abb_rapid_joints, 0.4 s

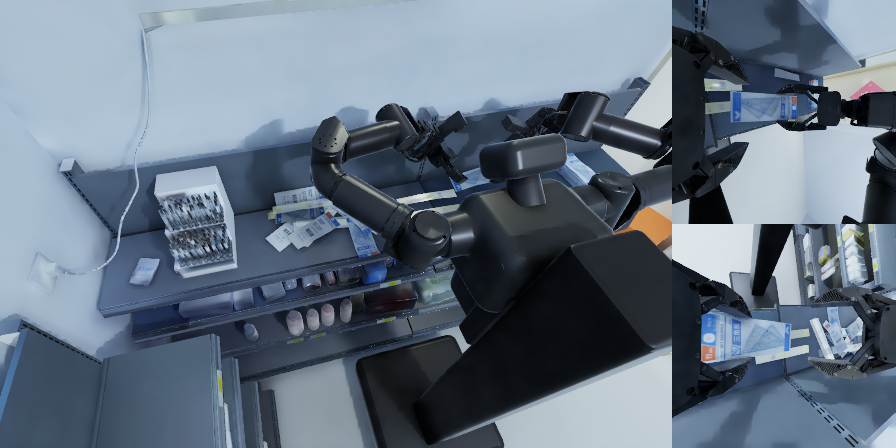R joints 98 -95 -110 -138 -48 53 56, 346 -209 182, 7 46 -88, 99 -14 1, 76. L joints 77 140 82 -116 79 32 -28, 348 -101 214, -15 -75 -65, -99 17 4, 103. Camera -367 512 1027, 59 -14 -80, -23 -97 0
T_ROB_R: MoveAbsJ [98.0,-95.3,-109.9,-137.5,-47.5,52.9,55.8], vmax, fine, tool0;
T_ROB_R: g_MoveTo 75.7;
T_ROB_L: MoveAbsJ [76.6,140.2,82.0,-116.0,78.5,32.0,-28.4], vmax, fine, tool0;
T_ROB_L: g_MoveTo 102.7;

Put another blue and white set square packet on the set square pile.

T_ROB_R: MoveAbsJ [97.9,-95.3,-110.0,-137.3,-47.6,52.7,55.8], vmax, fine, tool0;
T_ROB_R: g_MoveTo 62.0;
T_ROB_L: MoveAbsJ [76.5,139.9,81.9,-116.2,78.5,32.3,-28.2], vmax, fine, tool0;
T_ROB_L: g_MoveTo 103.0;
